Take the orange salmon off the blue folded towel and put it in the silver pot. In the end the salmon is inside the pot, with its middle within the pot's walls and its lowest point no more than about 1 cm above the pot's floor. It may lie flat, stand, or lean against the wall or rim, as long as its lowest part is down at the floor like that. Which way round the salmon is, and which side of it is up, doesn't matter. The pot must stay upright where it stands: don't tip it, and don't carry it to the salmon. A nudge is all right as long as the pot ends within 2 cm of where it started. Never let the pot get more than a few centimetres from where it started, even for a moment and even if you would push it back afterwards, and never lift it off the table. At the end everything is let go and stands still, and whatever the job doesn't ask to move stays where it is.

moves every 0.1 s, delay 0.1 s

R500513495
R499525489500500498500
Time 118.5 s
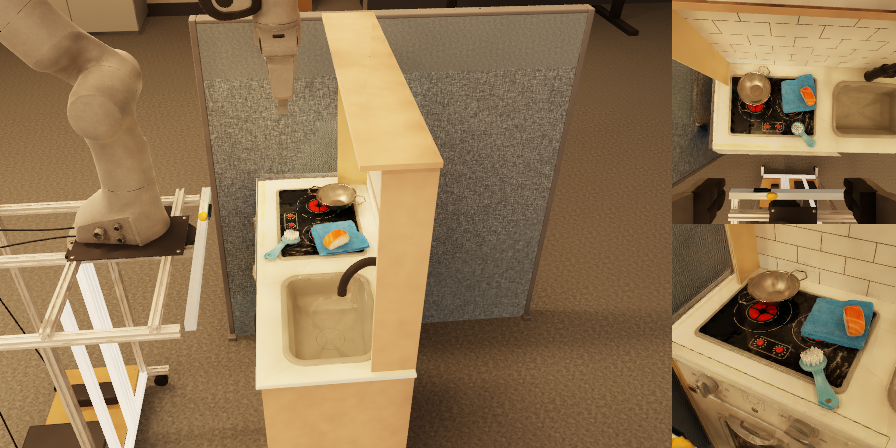C537 R470627528501600497513497401077e355543517

R500545481500500497500
R500562474500500497500
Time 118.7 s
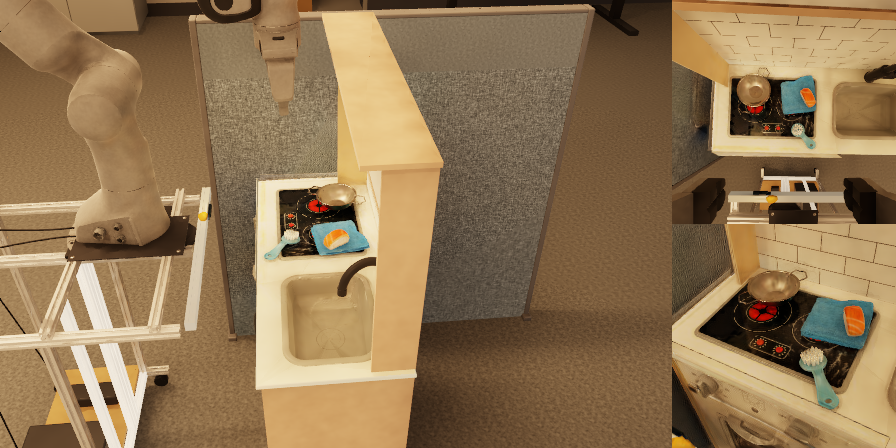C537 R471631527504600498512498401077e356543518

R501572469499499497492
R503576468499498497492
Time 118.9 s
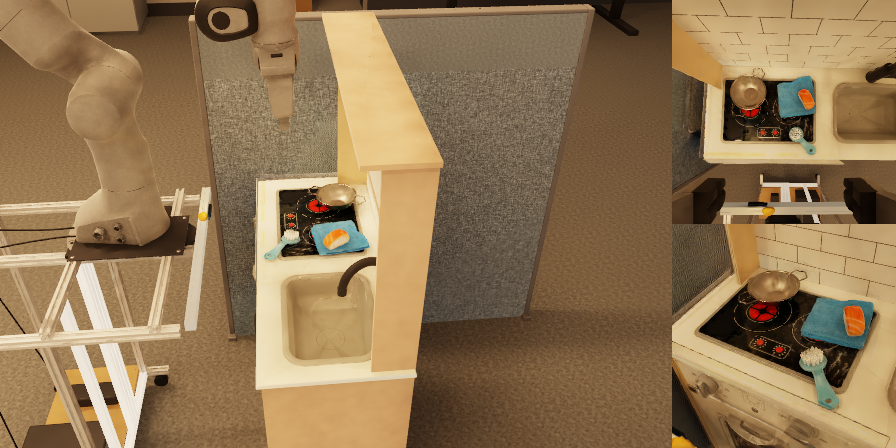C537 R471640524507600499511498401069e359542518

R508576470499492498500
R512575472498487498500
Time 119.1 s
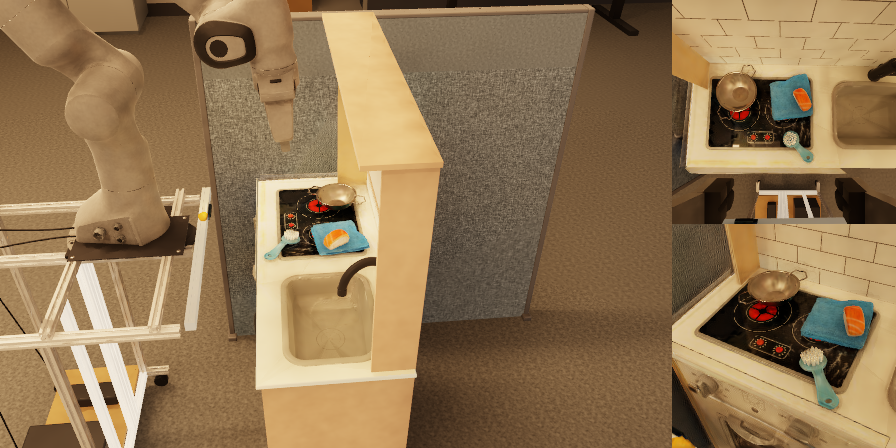C537 R472650519510600499513497401069e366539518

R519574475497481499494
R524574476496477499494
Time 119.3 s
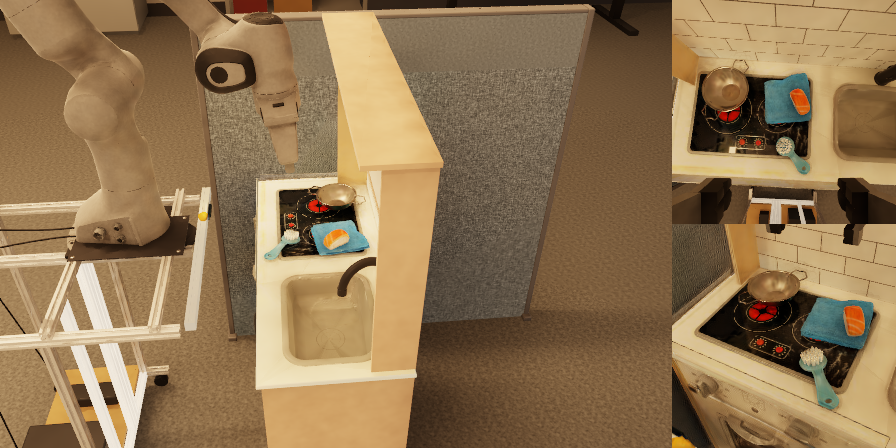C537 R474659516513599499520496402063e378537518

R532572480495474499500
R540570483495473499500
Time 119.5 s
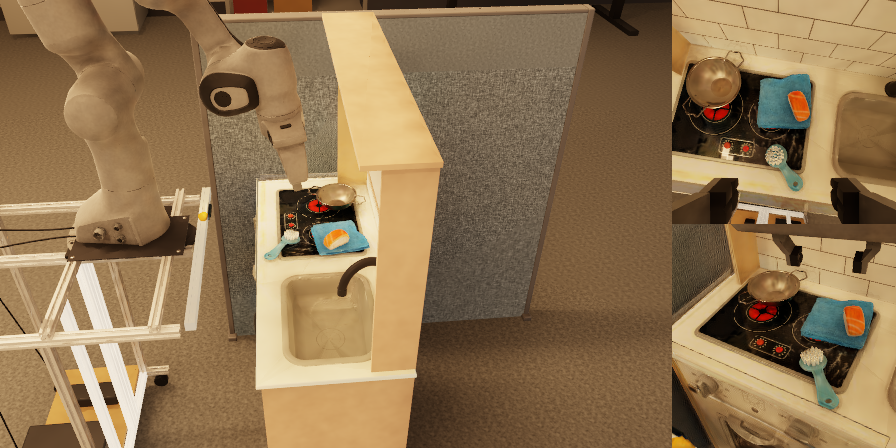C537 R477669513515599499532494405063e393537518

R544560490495476500496
R544552496496479500500
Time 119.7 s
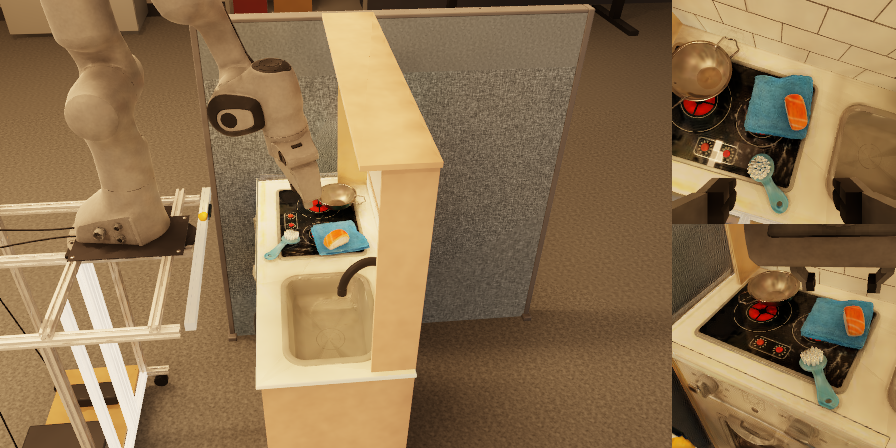C537 R483677510516599499544491411061e408539518

R538539502497484500500
R531529502498487500500
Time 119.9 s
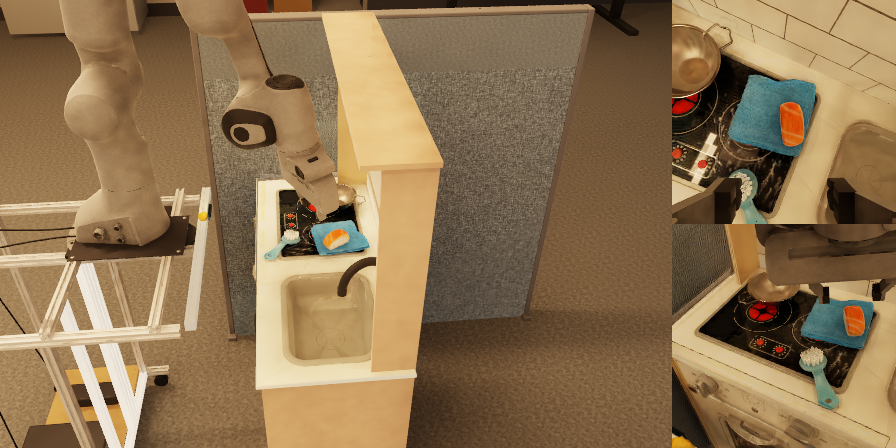C537 R489684510517599498552489416058e419543519

R519517500499492500500
R510509498500496499500
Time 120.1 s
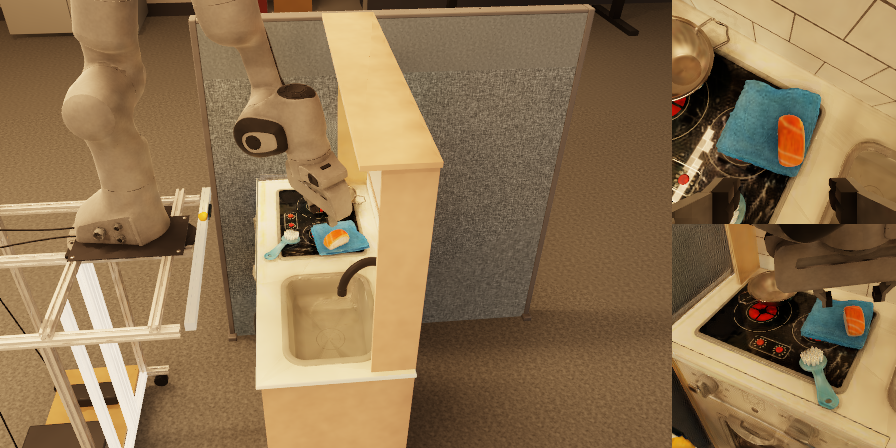C537 R493687511516599498557489418058e425545519

R504504498
R501502499
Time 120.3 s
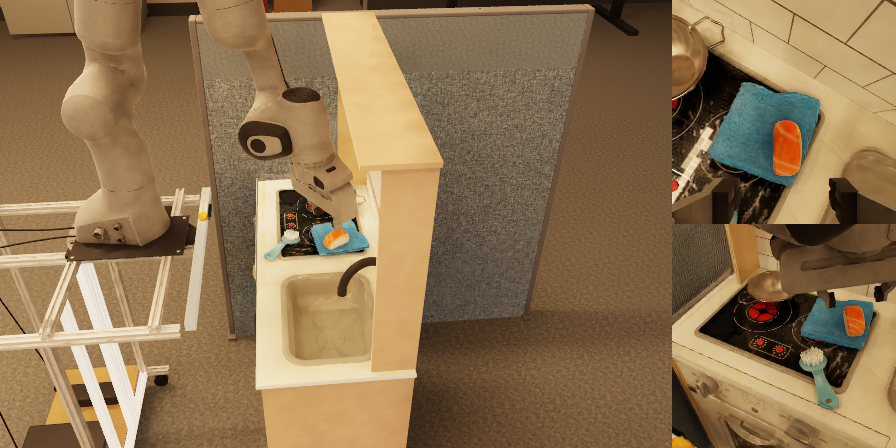C537 R493688511517599498557489419058e426546519

R500502499
R500502499
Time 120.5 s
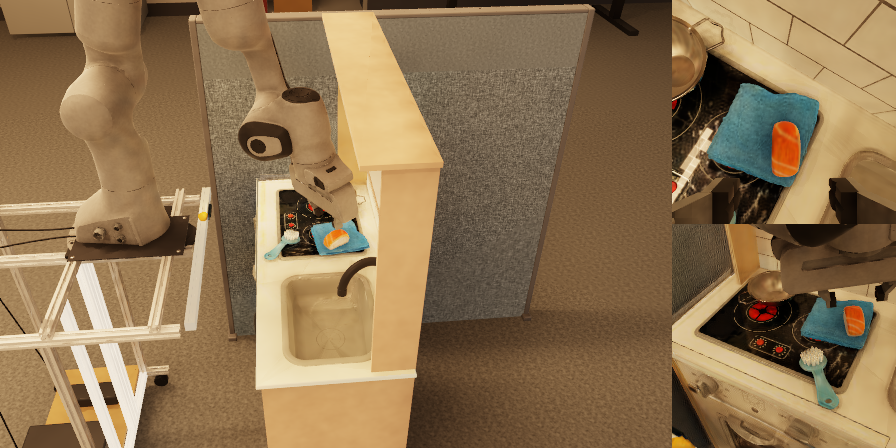C537 R494687510517598498557489419058e426546518

R500502500
R500502499
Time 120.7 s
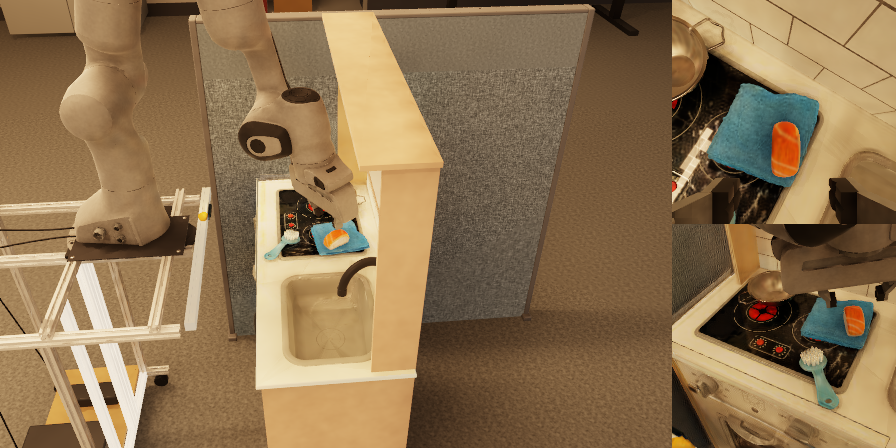C537 R494687510517598499558489419058e426546518

R500502499
R500502500
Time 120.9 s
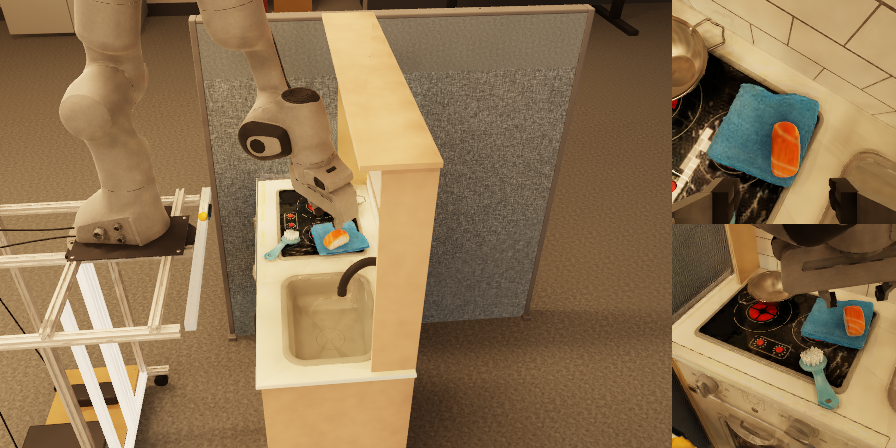C537 R494687510518598499558489419058e426546518

R500502500
hold
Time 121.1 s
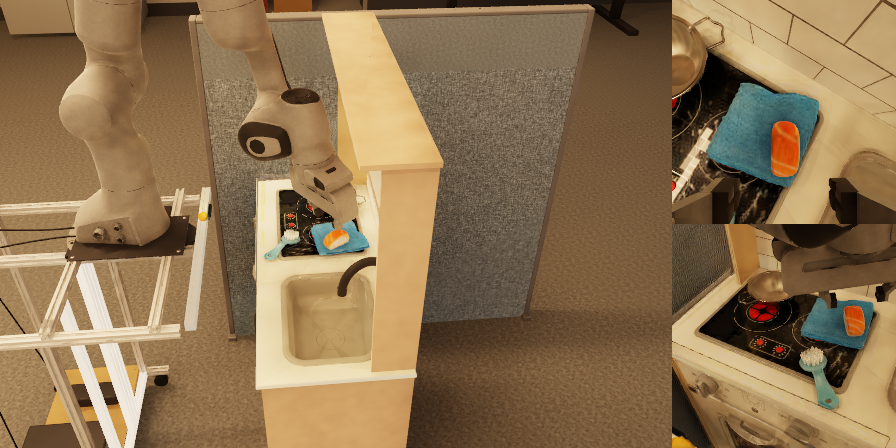C537 R494688510517598499558489419058e426546518

hold
hold
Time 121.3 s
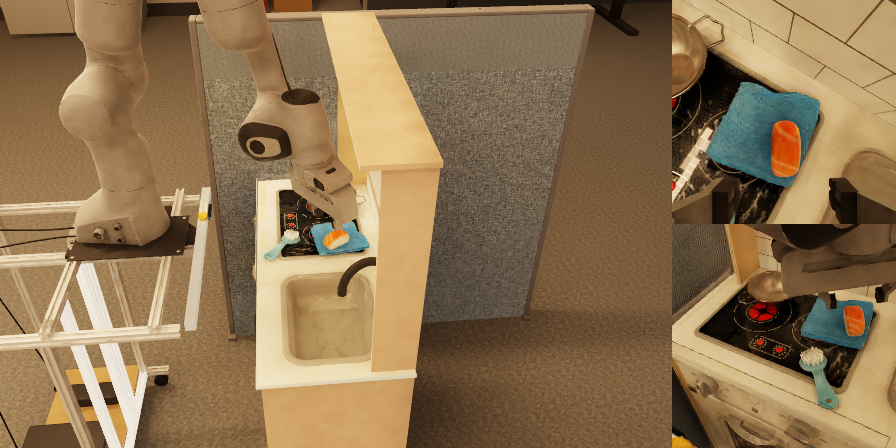C537 R493688510517598499558489419058e427546518

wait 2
R506510502
R511521504
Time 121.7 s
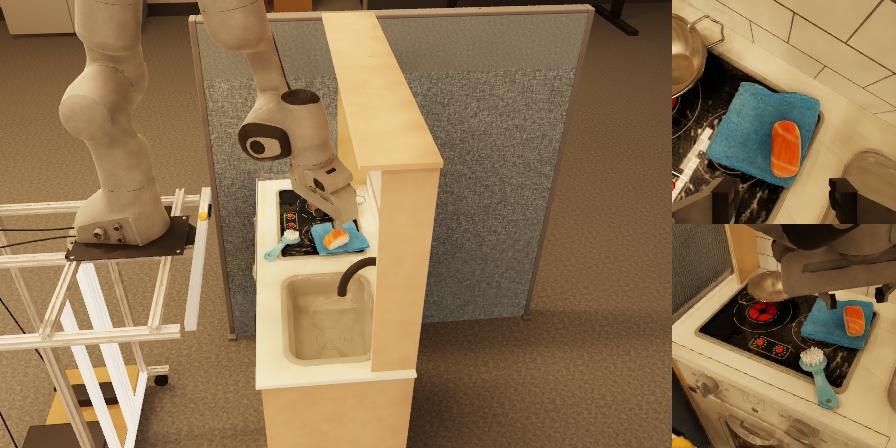C537 R494688510518598499558489419058e427547518

R514533505
R515543504
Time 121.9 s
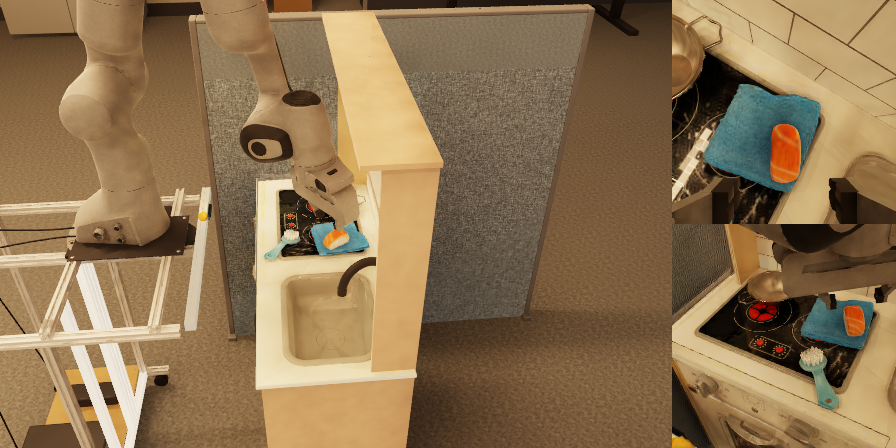C537 R495690511518598499558488419058e429548518

R512539502
R509531500
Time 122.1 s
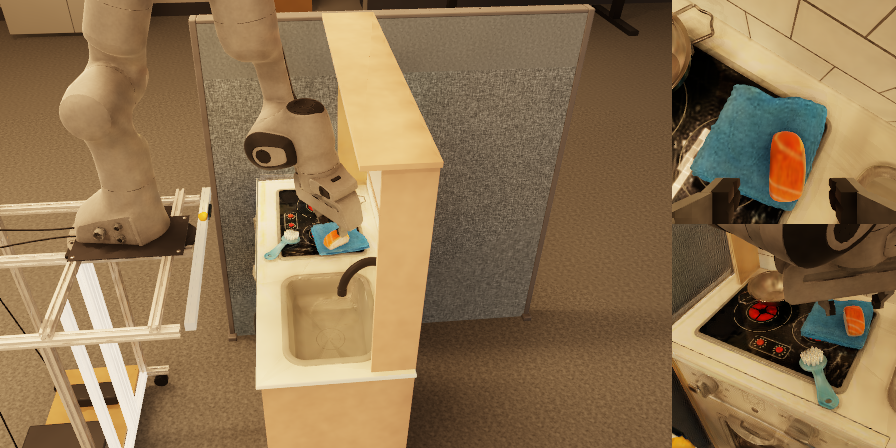C537 R496695512518598499559488420058e435552518

R507519500
R505508500
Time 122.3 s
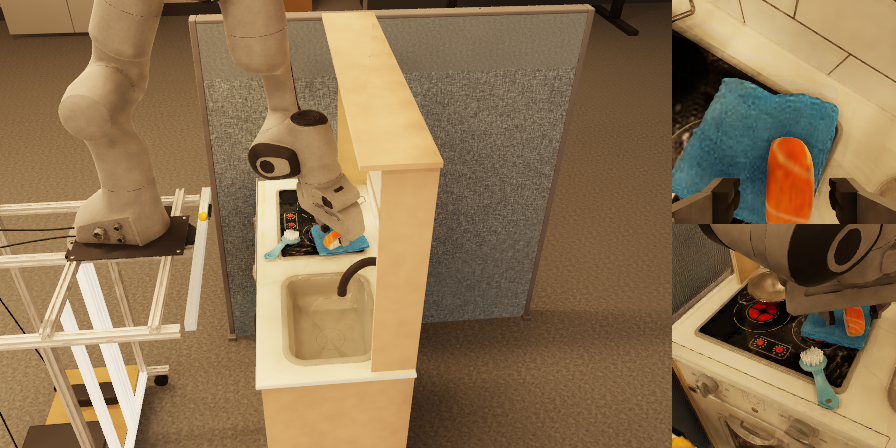C537 R498702512517599498558489420058e441556517

R504501500
R503498500
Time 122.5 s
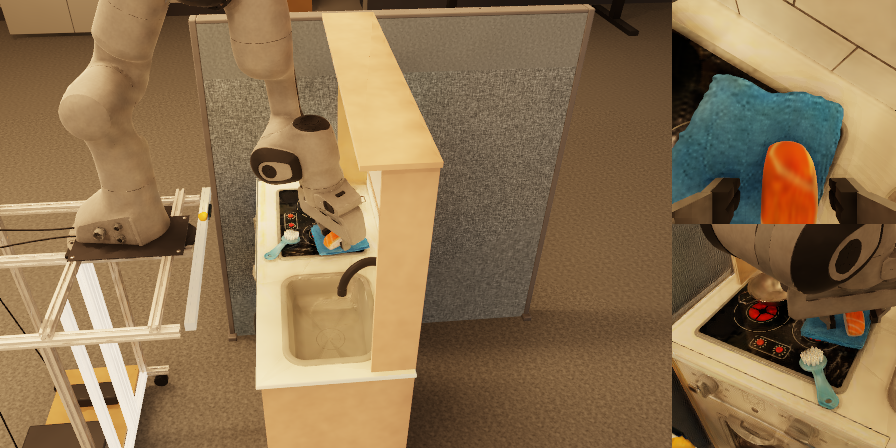C537 R498703512517599498558489420058e442557517

R502498500500501500495
R501498500500501500495
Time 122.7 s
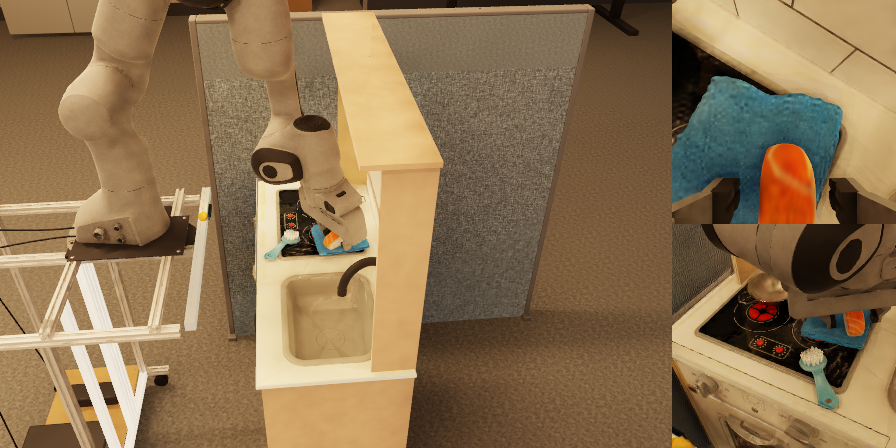C537 R499703512517598498558488420055e442557517

R500498500500501500495
R500498500500501500495
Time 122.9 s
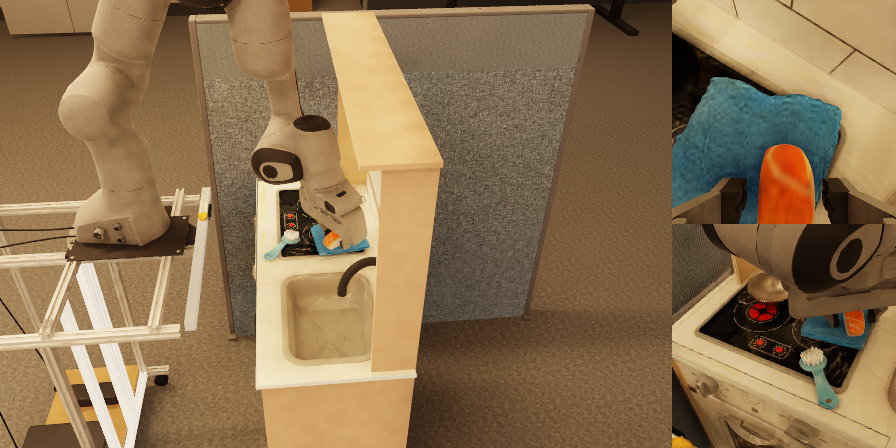C537 R499702512517598498558488420050e442557517

R500498501500501500495
R500498501500501500495
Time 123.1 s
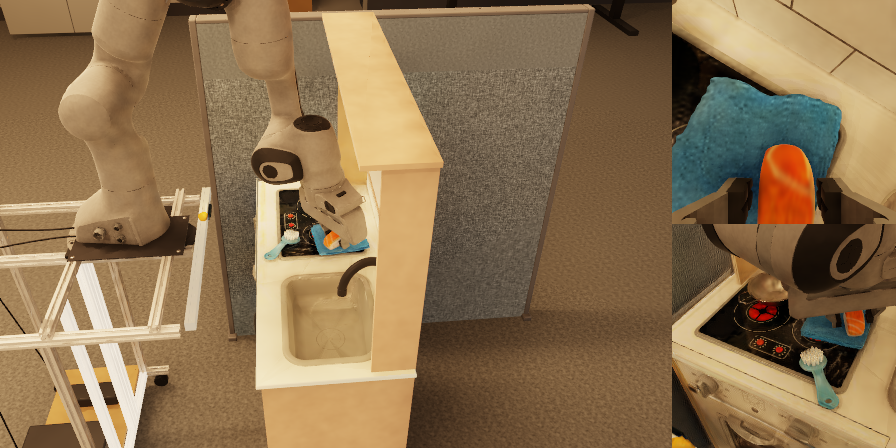C537 R499702512517598498558488420043e442557517

R500498500500501500495
R500498500500501500495
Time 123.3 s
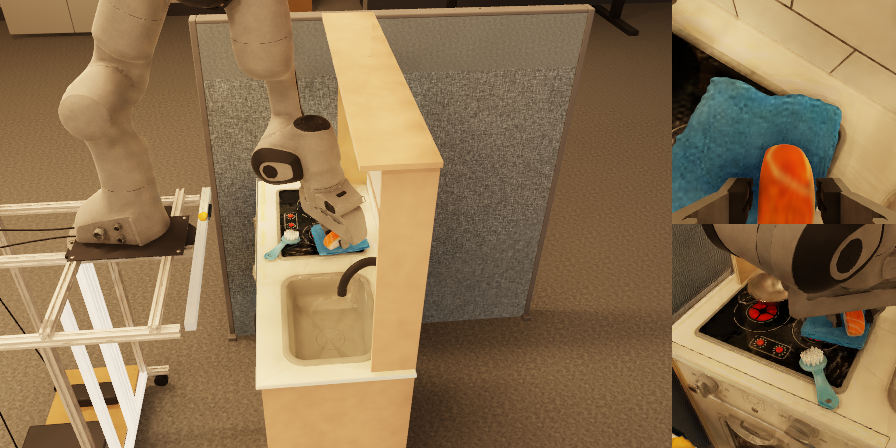C537 R499702512517598498558488420037e442557517

R500498500500501500495
R500498500500501500495
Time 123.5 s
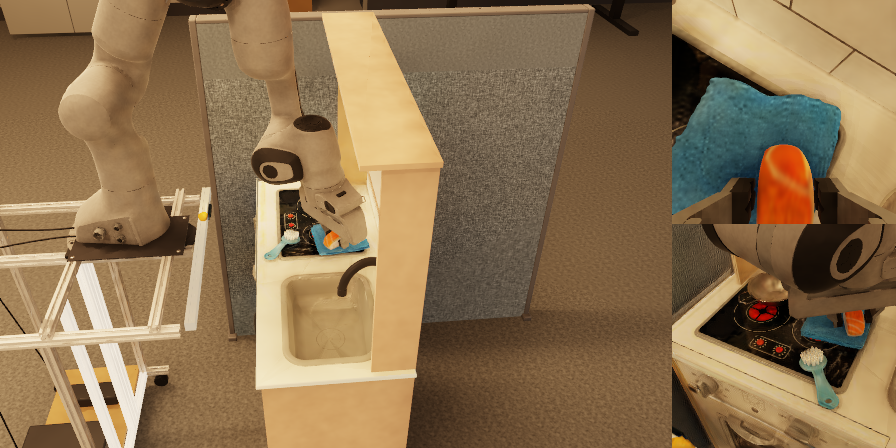C537 R499702512517598498558489419029e442557517

R500498501500500500495
R500498501500500500495
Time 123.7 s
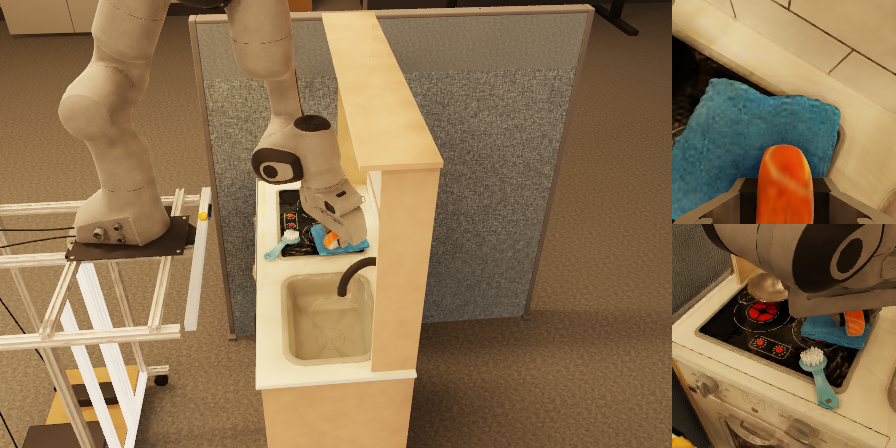C537 R499702512517598498558489419030e442557517

R499498501500500500495
R499498501500500500508
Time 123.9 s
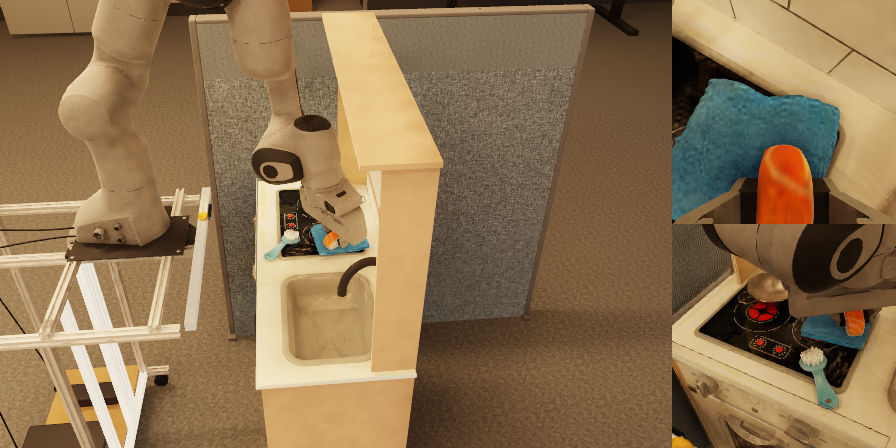C537 R499702512517598498557489419029e442557517

R499498501
R499498501
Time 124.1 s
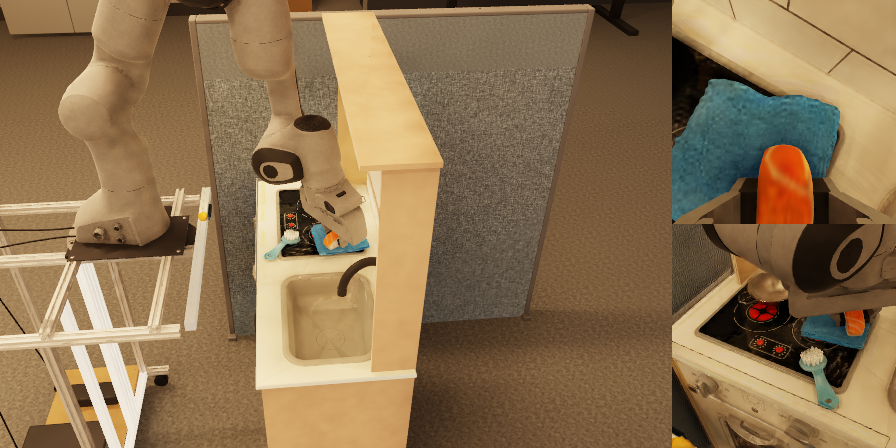C537 R499702512517598498557489419029e442557517

R499499500
hold
R498489503
R497478507
R496468524501499500500
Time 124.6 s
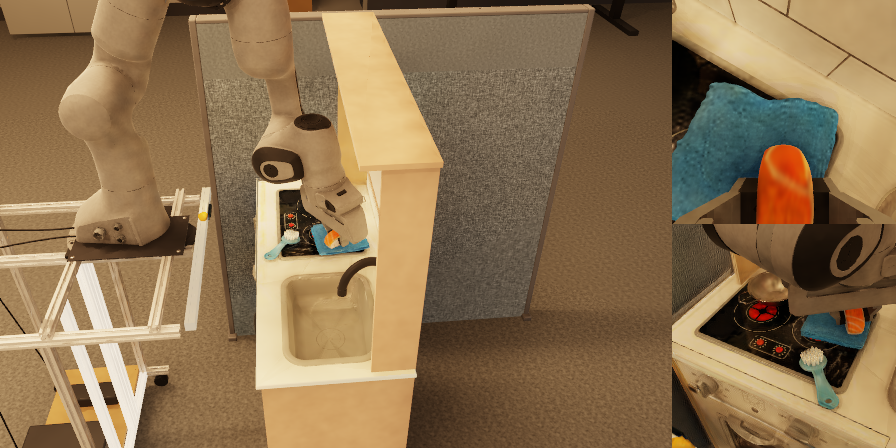C537 R500701512518598498557488419029e441556518

R494462539501498500500
R492467554502497499500
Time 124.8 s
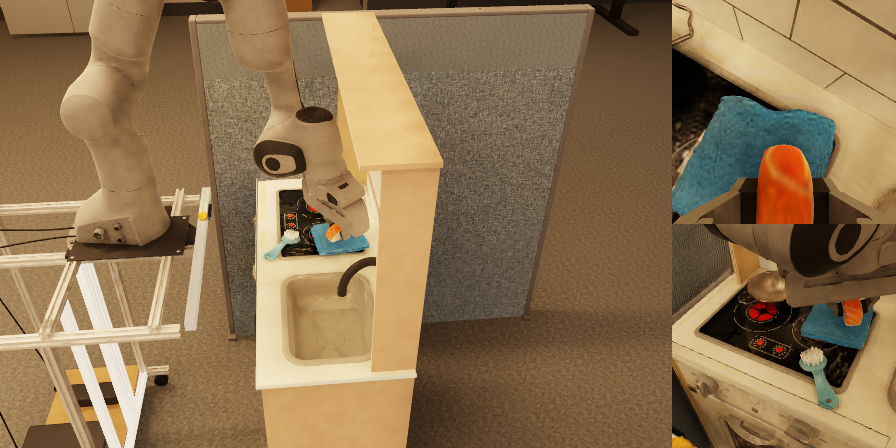C537 R500696517518598499558489419029e437553521

R491474562503497498500
R491486564503497498500
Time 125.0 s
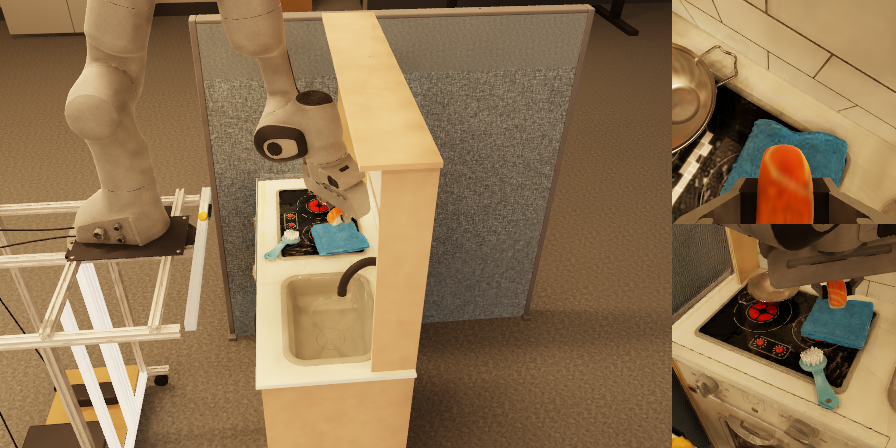C537 R500692524519598500559489420029e433551524

R492496562504497498500
R494504554503497498500
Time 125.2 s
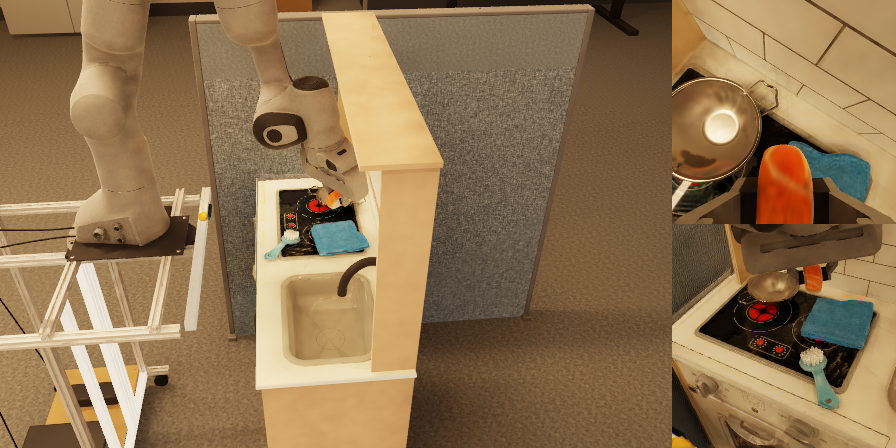C537 R499689537521598503561490422029e430549528

R496507547503498498500
R499509535502499497500
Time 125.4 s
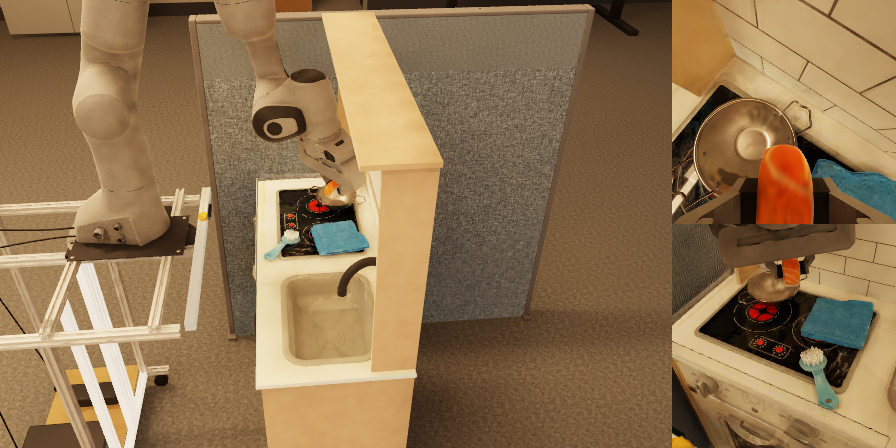C537 R498689546521598505563491423029e429549531

R501511526
R503512515
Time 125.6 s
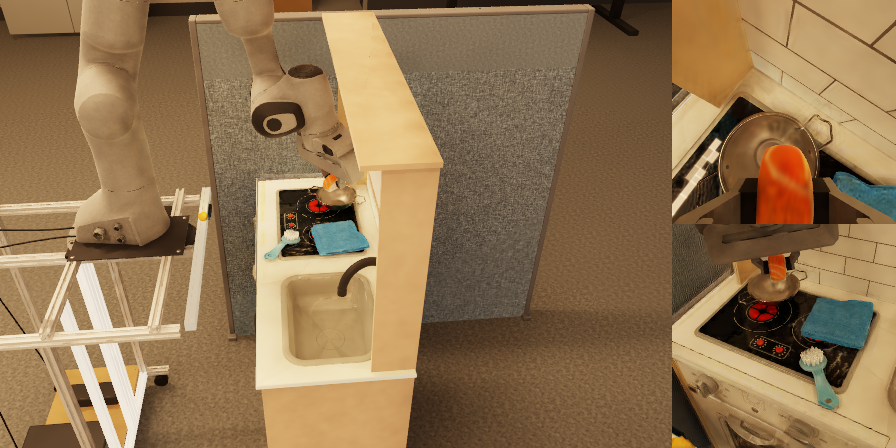C537 R497688550522597506563491423029e429549533

R504512507
R506511501
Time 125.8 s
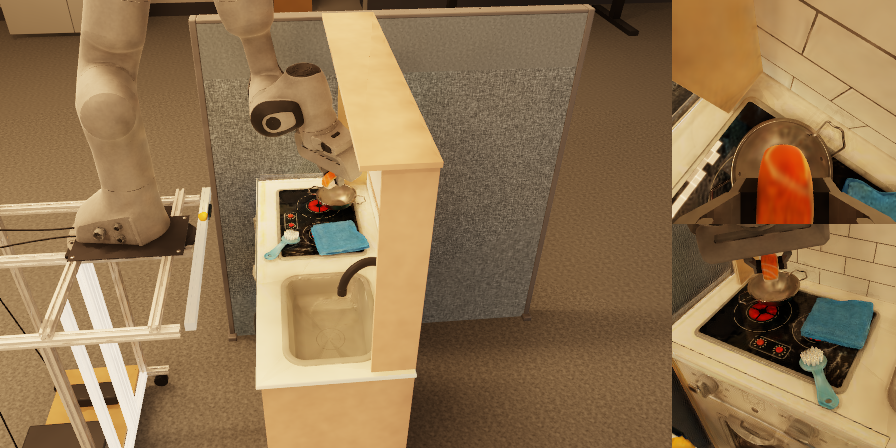C537 R497689552522597507563491423029e429549534

R507510499
R507509499
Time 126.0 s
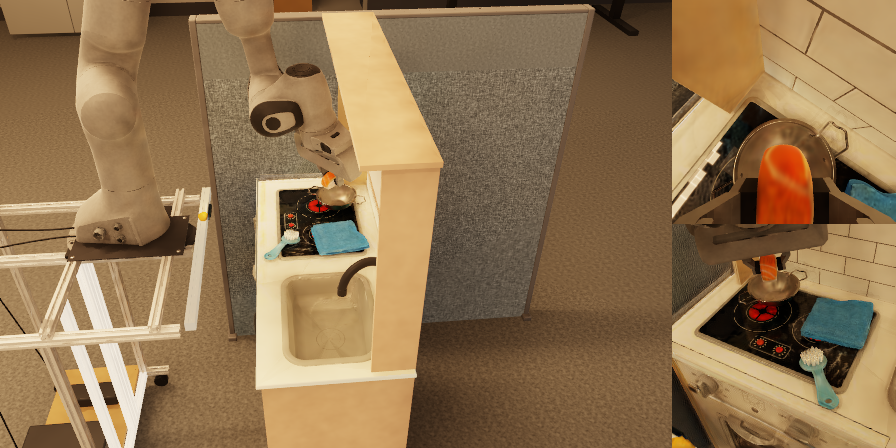C537 R497689552523597506563491423029e430550534

R506508499
R504507500
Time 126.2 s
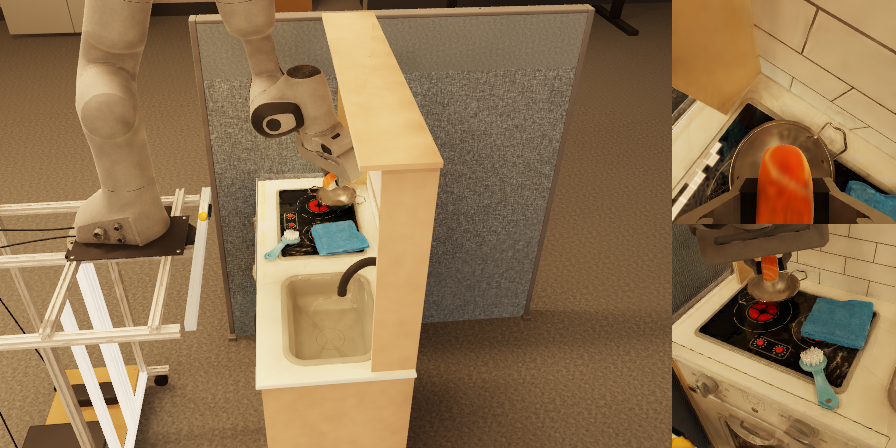C537 R498690552523597506562490422029e431550535

R502504500
hold
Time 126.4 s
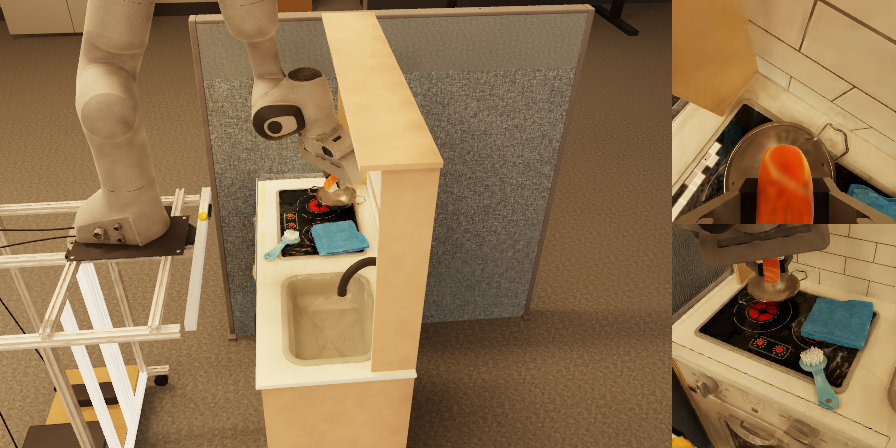C537 R498691552523597506562490422029e432551535

hold
R499497500
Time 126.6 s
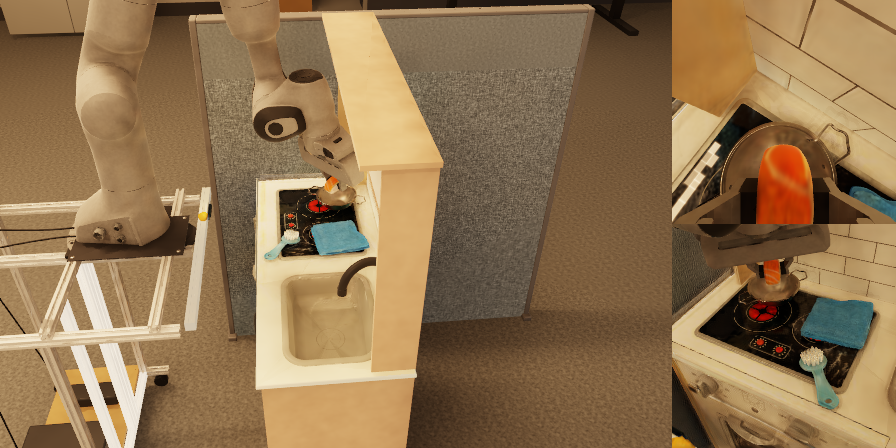C537 R499692552523597506562490422029e433552535

R499497500
R499497500
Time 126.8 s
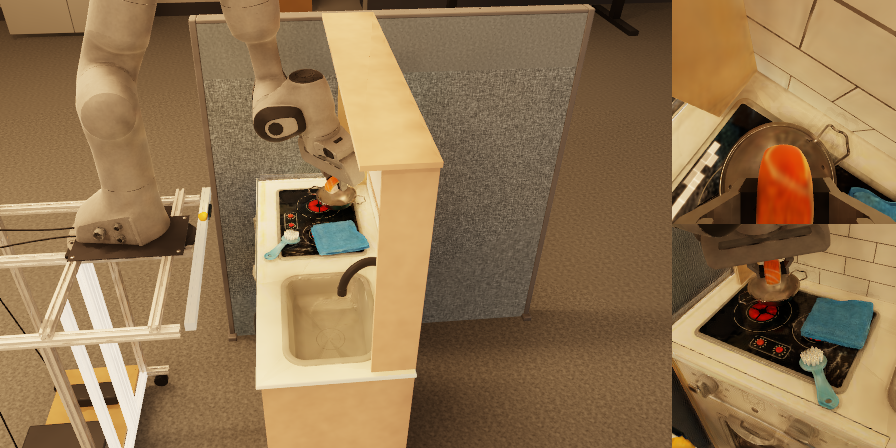C537 R499692552523597506562490422029e433552535

R499497500
R499497500
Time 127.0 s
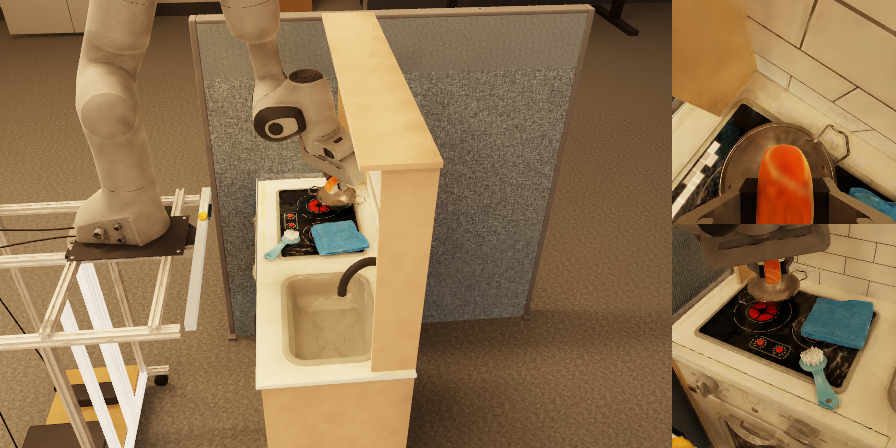C537 R499692552523597506563490423029e433552535

R499497500
R498497500
R499508500
R499520500
R499526500
R499531498
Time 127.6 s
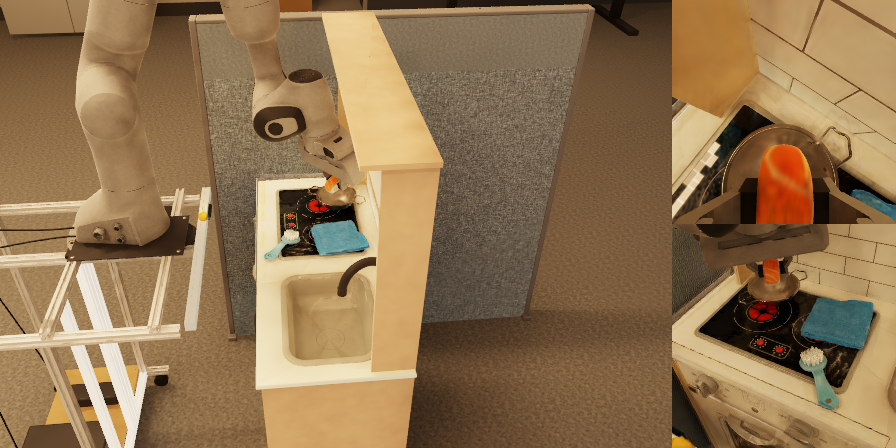C537 R498693553524597506563490423029e434553536

R500530498
R503526499
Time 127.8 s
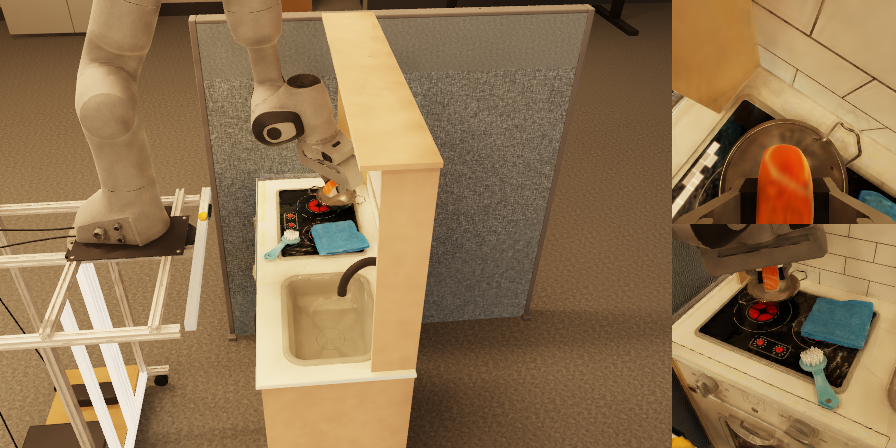C537 R497697552523597506563490423029e436555536

R504519499
R505513500
